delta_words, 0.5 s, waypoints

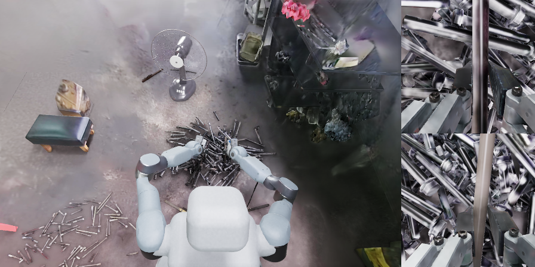R 174 1461 740, -16 85 50, 99 12 11, 16. L 24 1448 724, 25 90 37, 94 -14 -30, 16. Camera 1600, -1 85 52, 100 1 0

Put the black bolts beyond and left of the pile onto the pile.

R left 18 down 5 away 1 ccw 1 tipleft 1 close 16 L right 1 down 5 away 5 tipaway 0 close 16
